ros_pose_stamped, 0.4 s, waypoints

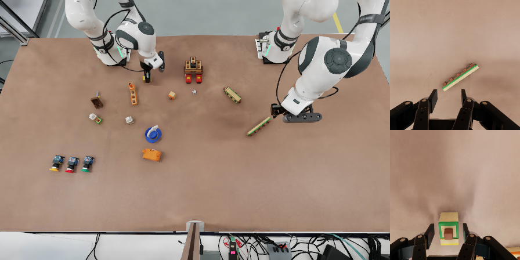R 160 -289 19, 3 -25 -97, 99 14 -1, 54. L 502 388 203, 0 -1 -100, 2 -100 1, 46. Camera 826 28 928, -33 -2 -94, 0 100 -2
right_pose: {position: {x: 0.1603, y: -0.2888, z: 0.0186}, orientation: {x: 0.649, y: 0.750, z: -0.087, w: 0.093}}
right_gripper: {position: 0.0536}
left_pose: {position: {x: 0.5025, y: 0.3885, z: 0.2033}, orientation: {x: 1.000, y: 0.010, z: 0.000, w: 0.003}}
left_gripper: {position: 0.0458}

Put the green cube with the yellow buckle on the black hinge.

right_pose: {position: {x: 0.1610, y: -0.2856, z: 0.0165}, orientation: {x: 0.645, y: 0.753, z: -0.086, w: 0.098}}
right_gripper: {position: 0.0099}
left_pose: {position: {x: 0.5024, y: 0.3883, z: 0.2033}, orientation: {x: 1.000, y: 0.010, z: -0.001, w: 0.003}}
left_gripper: {position: 0.0454}
